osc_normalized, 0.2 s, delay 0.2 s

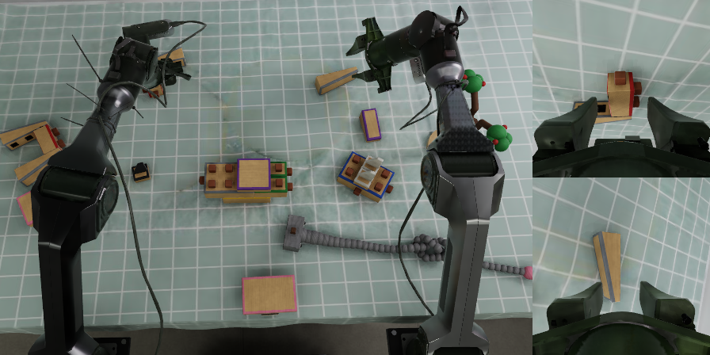R 575 -219 78, 36 40 -84, 85 23 47, 40. L 569 219 49, 43 12 -89, -21 98 3, 58. Camera 3 -12 856, 38 -1 -93, -3 -100 0

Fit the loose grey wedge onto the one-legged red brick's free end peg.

[-0.001, 0.000, -0.002, 0.000, 0.000, 0.000, 0.22, 0.001, -0.001, -0.003, -0.003, 0.003, 0.002, -0.15]
